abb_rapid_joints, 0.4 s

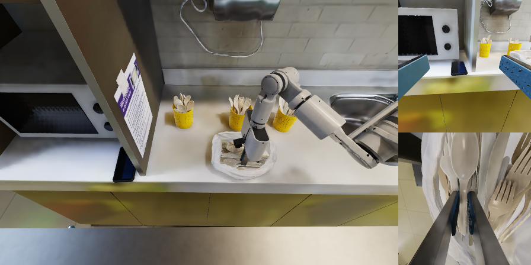R joints -32 85 43 -59 52 107 -50, 422 -173 50, -18 8 -98, 98 -1 -18, 11. L joints -29 -65 149 -107 145 76 -119, 159 280 135, 100 -9 1, -9 -100 0, 94. Torso joints 308. Base. Head 0 52. Camera 60 -1 681, 62 0 -78, -1 -100 0
T_ROB_R: MoveAbsJ [-32.0,85.3,43.2,-59.5,51.8,107.0,-49.9], vmax, fine, tool0;
T_ROB_R: g_MoveTo 10.6;
T_ROB_L: MoveAbsJ [-29.3,-65.5,149.0,-106.6,145.0,75.9,-119.3], vmax, fine, tool0;
T_ROB_L: g_MoveTo 94.0;
Set_torso [308.1];
Set_base [0.0,0.0,0.0];
Set_head [0.0,51.6];

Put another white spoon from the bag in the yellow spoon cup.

T_ROB_R: MoveAbsJ [-29.8,85.3,44.0,-61.1,53.2,110.4,-48.5], vmax, fine, tool0;
T_ROB_R: g_MoveTo 8.2;
